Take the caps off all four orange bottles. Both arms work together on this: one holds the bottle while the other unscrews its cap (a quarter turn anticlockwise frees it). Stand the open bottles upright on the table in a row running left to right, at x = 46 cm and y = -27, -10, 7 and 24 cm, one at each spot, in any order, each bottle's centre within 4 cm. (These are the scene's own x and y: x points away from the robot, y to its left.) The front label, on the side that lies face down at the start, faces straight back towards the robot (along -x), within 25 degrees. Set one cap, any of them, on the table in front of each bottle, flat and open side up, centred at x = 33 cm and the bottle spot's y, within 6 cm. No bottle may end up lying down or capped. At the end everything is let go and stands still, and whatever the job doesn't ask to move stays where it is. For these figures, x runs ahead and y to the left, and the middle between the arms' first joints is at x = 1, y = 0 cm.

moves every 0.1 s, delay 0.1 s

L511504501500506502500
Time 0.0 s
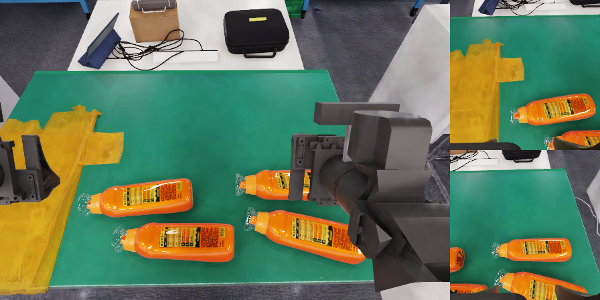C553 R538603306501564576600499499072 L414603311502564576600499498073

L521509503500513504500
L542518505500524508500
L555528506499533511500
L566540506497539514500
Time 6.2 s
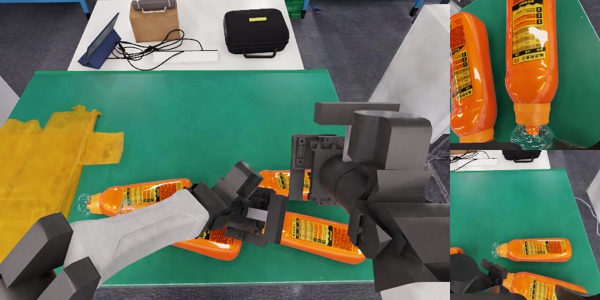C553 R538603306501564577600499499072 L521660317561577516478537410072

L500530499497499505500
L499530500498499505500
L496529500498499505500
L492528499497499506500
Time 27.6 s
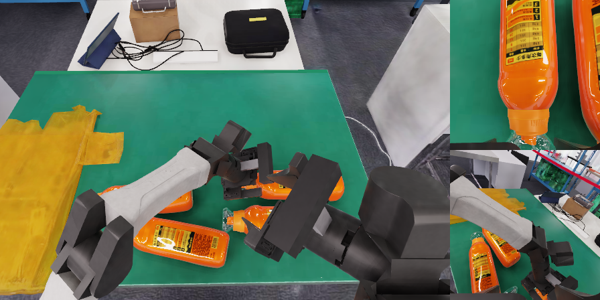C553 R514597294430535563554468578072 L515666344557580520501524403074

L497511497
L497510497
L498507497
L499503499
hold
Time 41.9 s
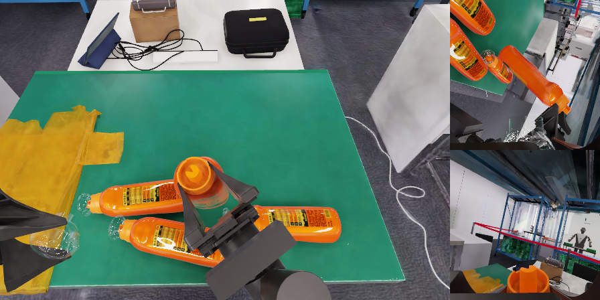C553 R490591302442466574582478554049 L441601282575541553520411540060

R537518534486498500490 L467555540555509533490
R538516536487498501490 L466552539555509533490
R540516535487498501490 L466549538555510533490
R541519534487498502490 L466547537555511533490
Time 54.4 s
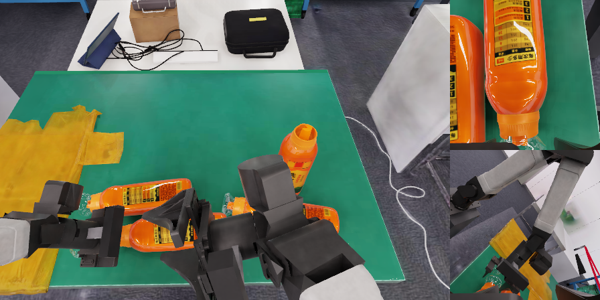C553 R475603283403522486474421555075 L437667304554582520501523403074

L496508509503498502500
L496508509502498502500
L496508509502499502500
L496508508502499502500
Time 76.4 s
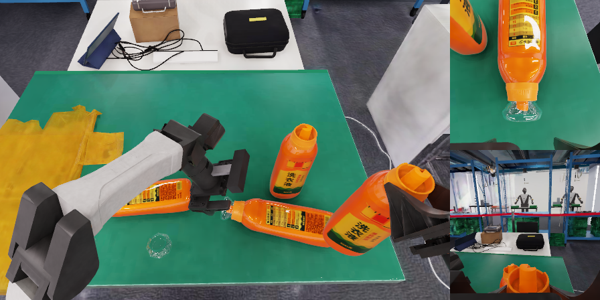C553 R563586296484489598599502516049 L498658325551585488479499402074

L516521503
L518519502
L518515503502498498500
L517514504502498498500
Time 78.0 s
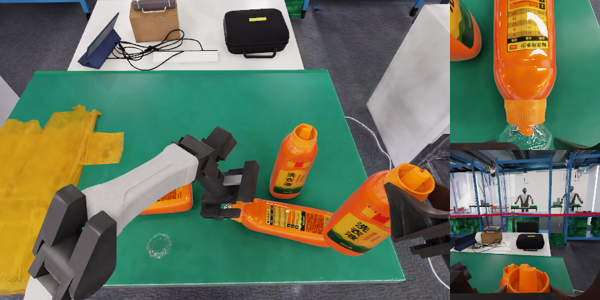C553 R563586296484489598599502516049 L504667325551585489479500402074

L506509499
L504506499
L501502499
hold
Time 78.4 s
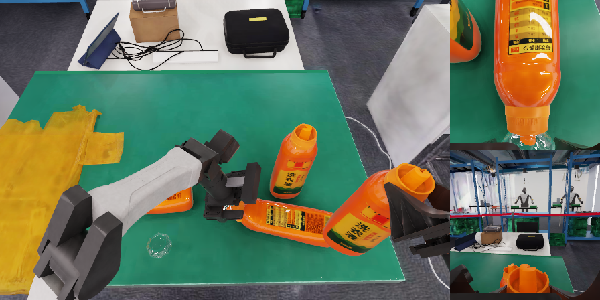C553 R563586296484489598599502516049 L506669325551585490480500402074

hold
L498501499
hold
hold
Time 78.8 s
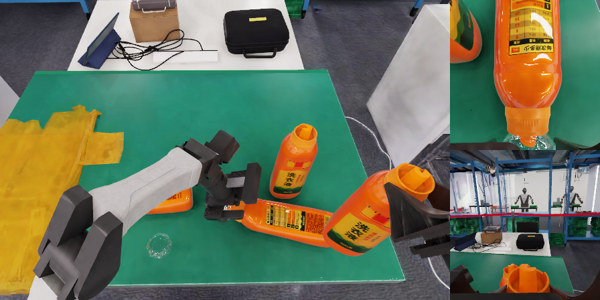C553 R563586296484489598599502516049 L506670325551585490480500402074

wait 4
L499499500499500500460
L499499500499500500460
L499499500499500500460
L500499499499500500460
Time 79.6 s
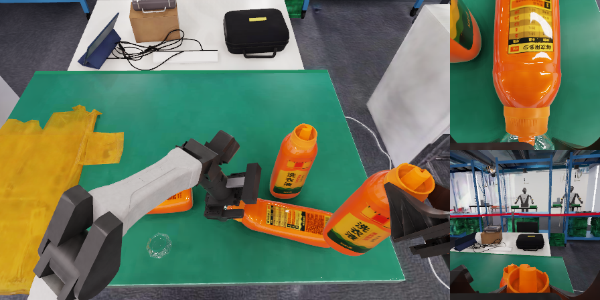C553 R563586296484489598599502516049 L506670325551585490480500402063

L500499499500500500460
R499498501501499500490 L499492496
R499495502501498499490 L497484493
R497489506501495497490 L486471483497497501490
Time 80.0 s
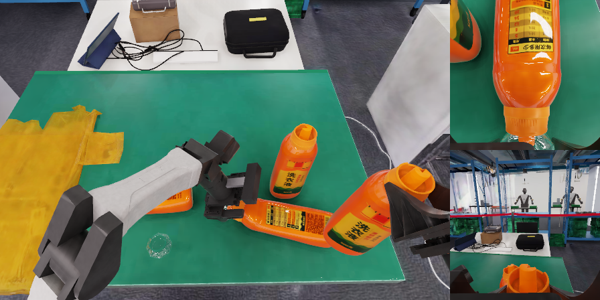C553 R563585296484489598599501516049 L506670325551585490480500402063

R495484509501493497490 L475457473495495501490
R492483513500491496490 L457451463489488502490
R489486515500491496490 L446448459485481502490
R481495518499489497490 L440449460482474499490
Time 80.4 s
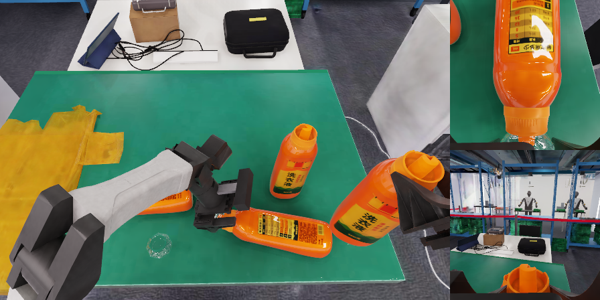C553 R562579297478487597598496521049 L497666315547587484486490401063

R477503520498490499490 L440451459479469497490
R472513522496490500490 L448451457477467494490
R470517524496491501490 L458450455476466492490
R467522527495494503490 L471447458476465490490
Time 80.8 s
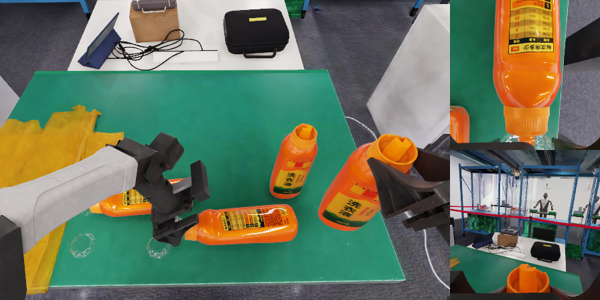C553 R553577302464487592593491535049 L473657305549585482519470407063

R466526529495496504490 L479445461476464489490
R462532531494497505490 L488442466476463488490
R461538533493498506490 L492441468476462487490
R459544535492499506490 L497439470475462487490
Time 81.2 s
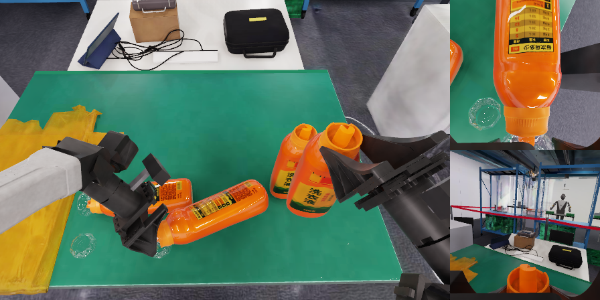C553 R537580309453487587588493547049 L461645296559579485549449429063

R457546536493500505490 L499438470475462487490
R457545539495501503490 L503436472475462486490
R458543540496502502490 L504436471474462486490
R459544542498502502490 L508434471473463485490
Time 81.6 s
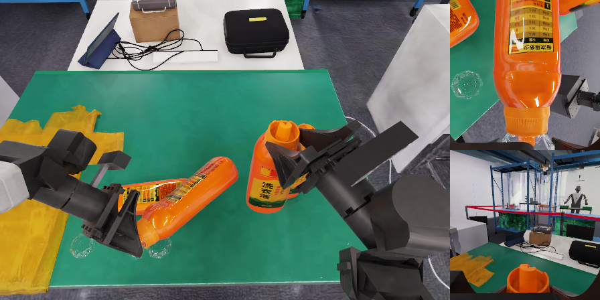C553 R520590319446490583584500555049 L456632289570572494566433466063

R460544541499502501490 L510434471473464485490
R466543536501503501490 L514437472474468485490
R472538530503503501490 L517441473475471485490
R484530521505504501490 L517450477479477486490
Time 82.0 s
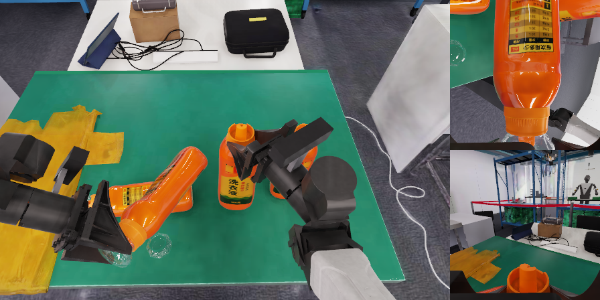C553 R505606330443494582582504558049 L456616281576565505564424507063

R493525513506504501490 L515458481482481487490
R499522506505504500490 L512466486486486489490
R500524501503503500490 L511471488490490490490
R499527498 L510475490494493491490
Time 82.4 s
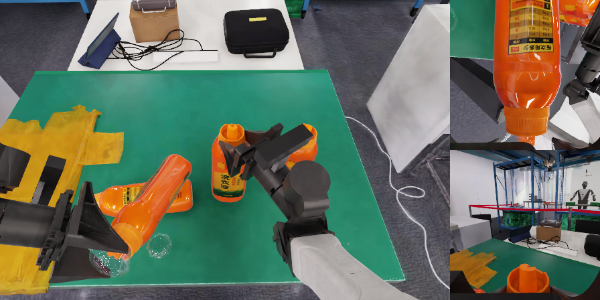C553 R502611335444489582582502556049 L459608276579561510554424535063

R498528497 L509477490497495492490
R498525497497502499490 L507481492500498493490
R498521497497502499490 L506484494503499493490
R498520496497502499490 L505487495504501494490
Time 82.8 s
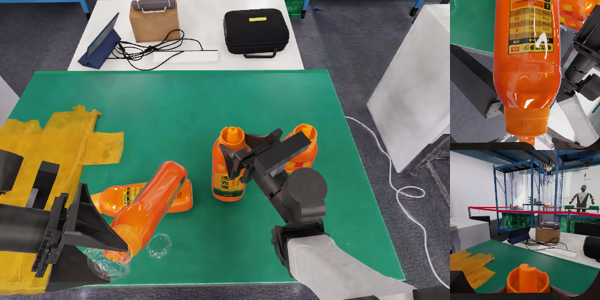C553 R502614335444487582583501556049 L460605275579560511550426545063

R498521496496501499490 L504487495505502494490
R498522496495501499490 L504487495506502494490
R498523497495501499490 L504487495506502494490
R498521497495501499490 L504489496506502495490
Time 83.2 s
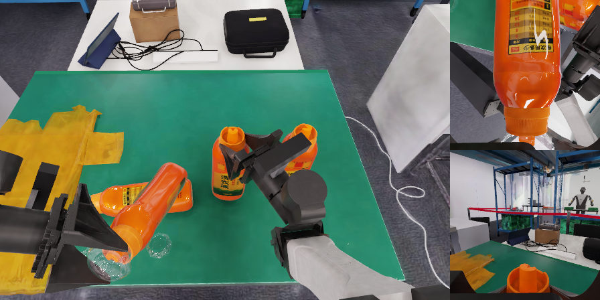C553 R502614335445486582583500556049 L460604274580559511548425546063

R499514499497501499490 L503493498505502497490
R500504500 L502497500503501498490
hold
hold
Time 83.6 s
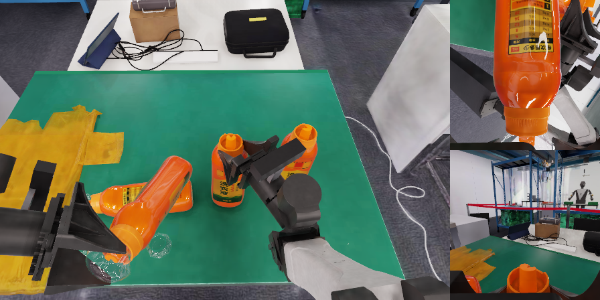C553 R501618334445489583583501555049 L461601273583555512546421541063

hold
hold
hold
hold
R500501500499500500526
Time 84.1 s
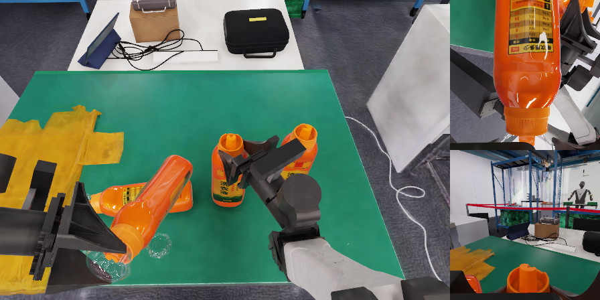C553 R502618334445489583584501555049 L462601273583555512546421541063

R500501500499500500526
R500501500499500500525
R500501499499500500506
hold
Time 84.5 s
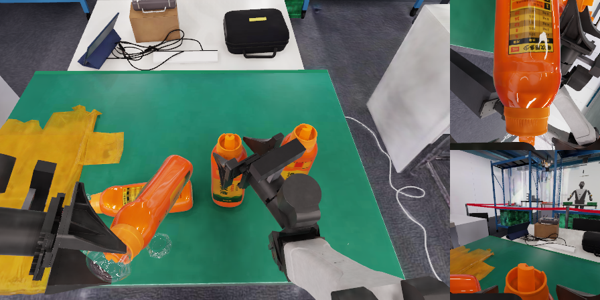C553 R502618334446489583584501555075 L462601273583554512546421541063

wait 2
R502496496
R504490493
R509479485
R514467478
R514457467503494496500
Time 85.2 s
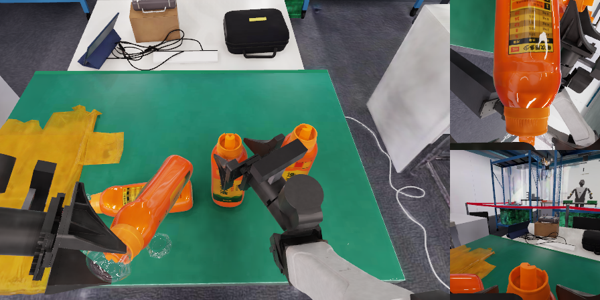C553 R502616332446490583584501555075 L462601273583554512546421541063

R513457460503490491500
R504468453505481483500
R492480449506473476500
R482494450507467471500
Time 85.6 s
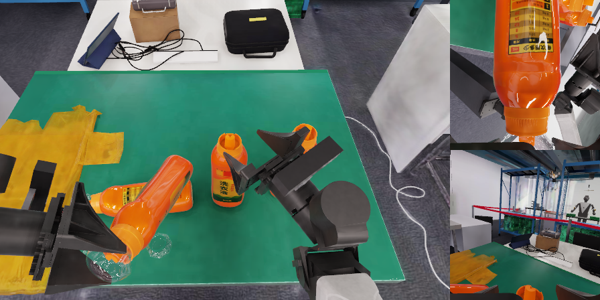C553 R507599321439486578579488560075 L462601273583554512546421541063

R478498452509464469500
R475496453513463471500
R475495453516463473500
R476497454517464477500
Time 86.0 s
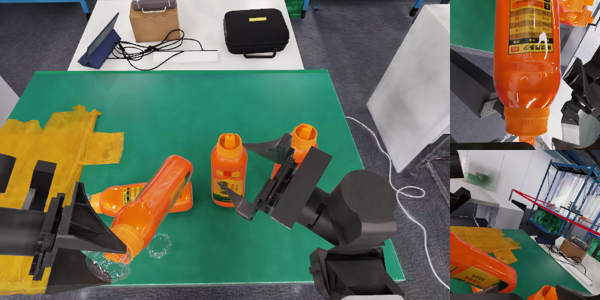C553 R503598309416500554550461578075 L462601273583555512546421541063

R477499456518465481500
R476500458517467485500
R474501458517469489500
R472503460516470492500
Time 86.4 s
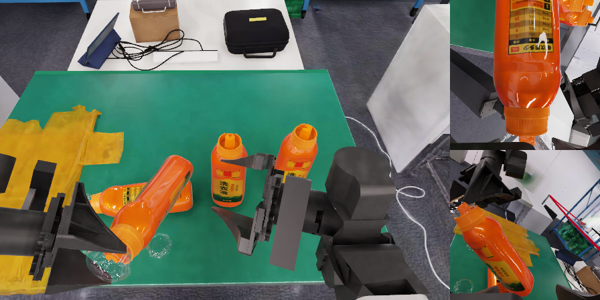C553 R498598300405512527515440578075 L462601273583555512546421541063

R473507463515472493500
R469508463515472494500
R466506461517472496500
R463505466514477498500
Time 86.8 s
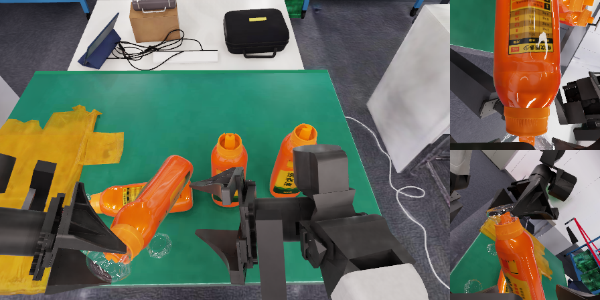C553 R488601291402520502487428568075 L462601273583555512546421541063

R463504474512483499500
R470499486508491500500
R478500495506497501500
R490497503503501501500
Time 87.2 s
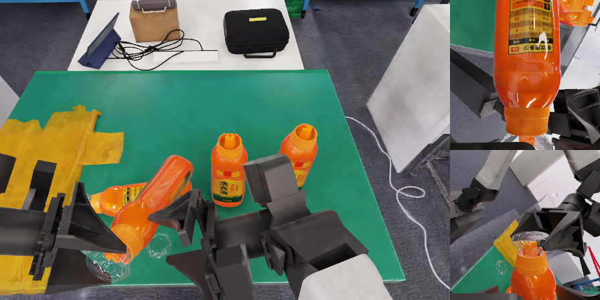C553 R476604282404522483472423557075 L462601273583555512546421541063

R496493505503503501500
R500489504503503502500
R500491502503502501500
R501492500
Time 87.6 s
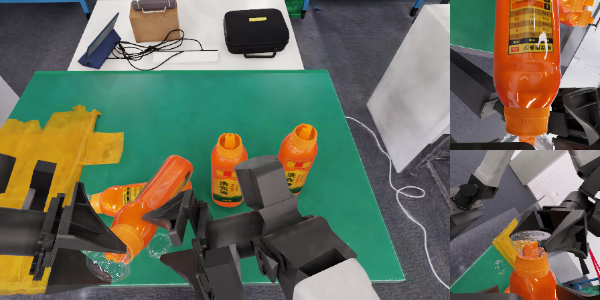C553 R475605283404522485473422556075 L461601273583555512546421541063

R501493499
R500493499
R500494499
R500497500
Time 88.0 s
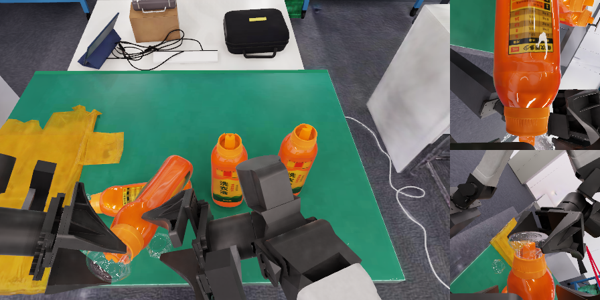C553 R475603283404522486474421555075 L461601273583555512546421541063

hold
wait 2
R490502500
R482503500
R482504500500501501500
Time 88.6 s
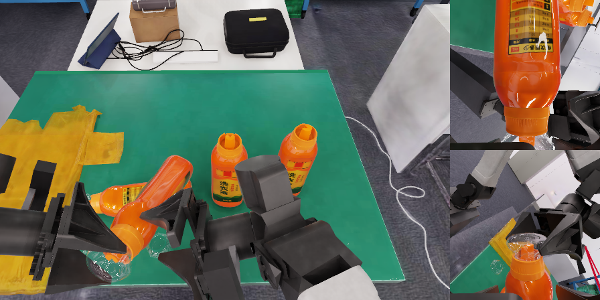C553 R473603283404522486474420554075 L461601273583555512546421541063

R484506502
R487506504499503500500
R487503503
R488503503
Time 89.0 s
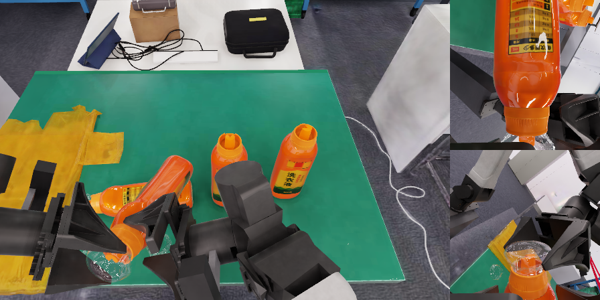C553 R468604282404522485474420554075 L461601273583555512546421541063

R492506503
R493509503
R492510502
R491511501
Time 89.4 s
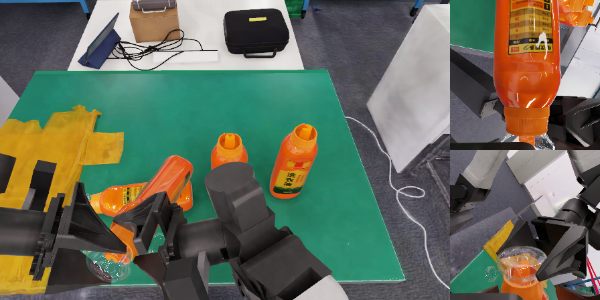C553 R465602282403521486475419553075 L461601273583555512546421541063

R491512502
R495513503
R497514504497501498500
R499514503497501498500
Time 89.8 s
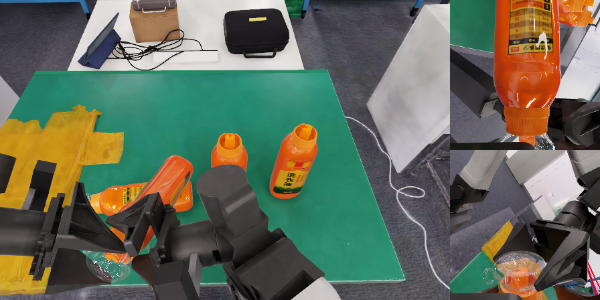C553 R463602282403521487475419553075 L461601273583555512546421541063

R499513502497500498500
R499513502497500498500
R499513502497500498500
R499511501
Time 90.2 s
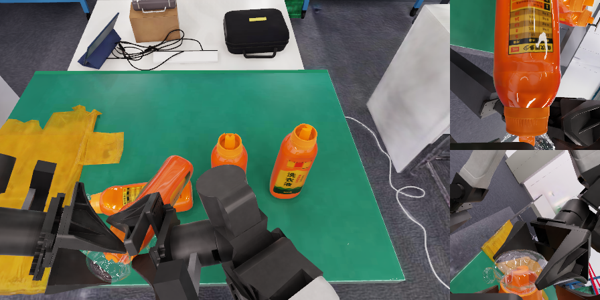C553 R463603282403521487475419553075 L461601273583555512546421541063

R500507500
R500502500
hold
hold
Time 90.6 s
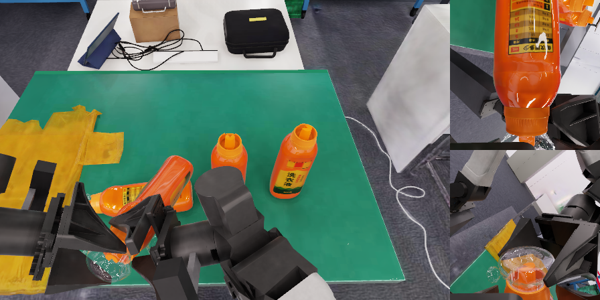C553 R463605282403522487474421555075 L461601273583555512546421541063

R500500500500500500460
R500500500500500500460
R500500500500500500460
R499499501501500501460
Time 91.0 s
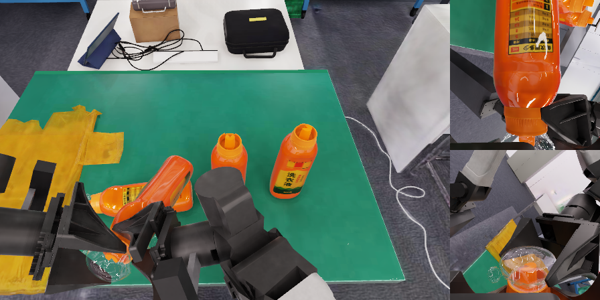C553 R463606282403522487474421555050 L461601274583555513546421541063

R499499501501500501460
R499499501501500501460
R498495499498502505490 L499496499495498498490
R497492497496505510490 L498491498491496495490
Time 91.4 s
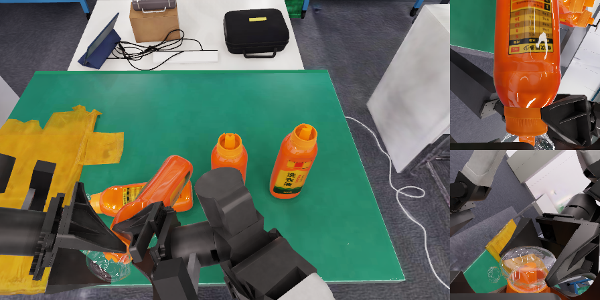C553 R462606282403522487475421555049 L461602274582555513546421541063

R495486495492509517490 L497484495485492491490
R494479493489513522490 L498476494481490486490
R493472492487517525490 L497468494478487484490
R494468493486519527490 L497463495477485482490
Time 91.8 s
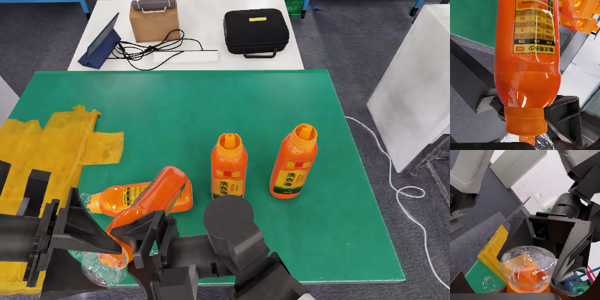C553 R460607280400507493490423562049 L460601272583555512541426554063

R495466494485520527490 L498461496476484481490
R496467493484520526490 L498462496476484481490
R497469494484521525490 L498463496476484482490
R497470494484522524490 L499464496475484482490
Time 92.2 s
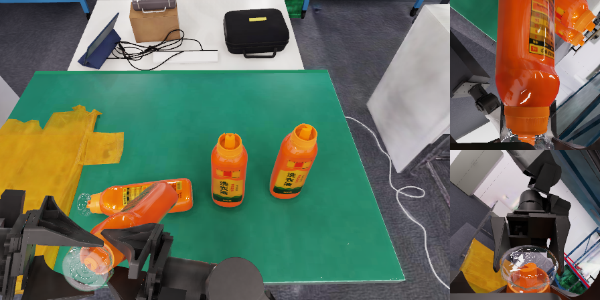C553 R456601277402485514521433571049 L458594269586548519521435573063

R498472493484523523490 L499466497475484483490
R499473494484524522490 L498467498475484484490
R500476495485522518490 L499469499479486485490
R500480496487519515490 L499471499481488487490
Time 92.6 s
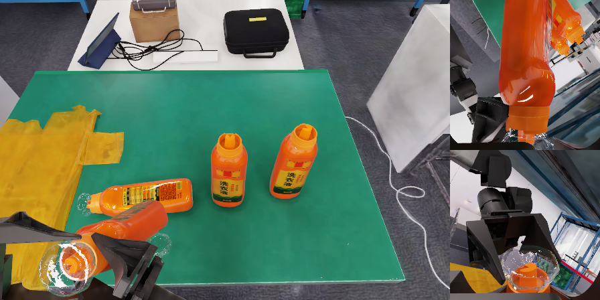C553 R453595273414469540551452571049 L456587267586544528497450587063

R501485500492512509490 L499469497487493490490
R500487502496507506490 L498466496492497492490
R499488503498503503490 L498462493495499494490
R499487503500501503490 L498462490496500496490
